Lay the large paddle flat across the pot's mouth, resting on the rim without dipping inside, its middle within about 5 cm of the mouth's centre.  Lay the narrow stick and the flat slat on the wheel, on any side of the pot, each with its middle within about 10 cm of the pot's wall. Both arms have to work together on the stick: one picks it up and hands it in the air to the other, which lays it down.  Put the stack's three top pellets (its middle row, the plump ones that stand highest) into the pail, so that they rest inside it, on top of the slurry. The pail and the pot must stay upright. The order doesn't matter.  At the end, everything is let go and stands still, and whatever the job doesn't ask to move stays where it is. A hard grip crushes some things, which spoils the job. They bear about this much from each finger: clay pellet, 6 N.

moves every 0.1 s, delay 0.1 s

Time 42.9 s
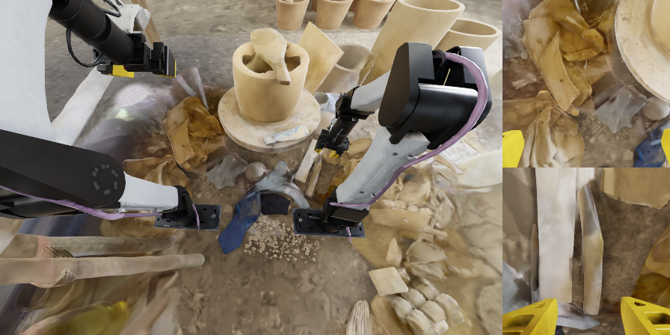C562 R573651341497600494593500463043 L437566349501587549600502495095

hold
R500499502
R500499503
R500499503
R500499503
R500499503
R500499503
R500499503
R500499503
R499499503
R499499502
hold
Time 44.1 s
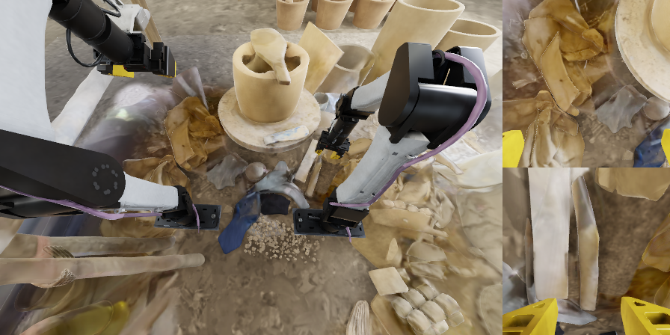C562 R573651340498600492593499462043 L437566349501587549600502495095

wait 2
R500515502501499499500
R501530502
R501539500
R500543496
R499537498
